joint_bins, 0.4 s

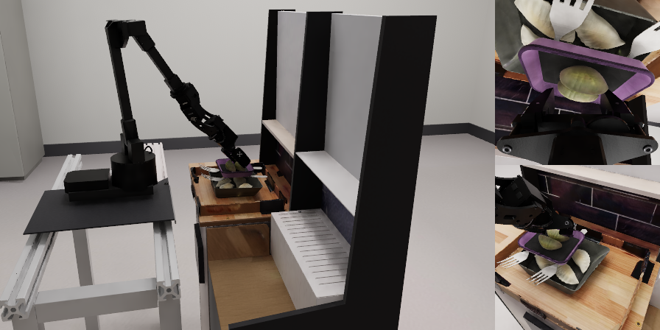R joints 16 -5 62 50 -12 -50, 265 48 70, 66 2 -75, -18 98 -13, 53. Camera 45 -1062 451, 20 92 -33, 98 -21 0

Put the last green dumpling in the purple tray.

130 102 135 141 126 114 246
